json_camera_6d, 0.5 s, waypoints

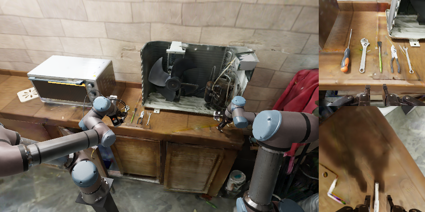R 455 163 1338, -12 63 77, -73 47 -49, 29. L -267 65 1196, 8 25 96, 99 10 -11, 23. Camera 1069, 0 -73 -69
{"right": {"position": [0.455, 0.163, 1.338], "rotation": [0.671, 0.621, -0.405, -0.732, 0.469, -0.495], "gripper": 0.029}, "left": {"position": [-0.267, 0.065, 1.196], "rotation": [0.128, -0.962, 0.243, 0.989, 0.104, -0.106], "gripper": 0.023}}

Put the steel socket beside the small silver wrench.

{"right": {"position": [0.455, 0.177, 1.352], "rotation": [0.672, 0.621, -0.404, -0.731, 0.470, -0.495], "gripper": 0.029}, "left": {"position": [-0.267, 0.065, 1.197], "rotation": [0.129, -0.961, 0.243, 0.989, 0.105, -0.107], "gripper": 0.023}}
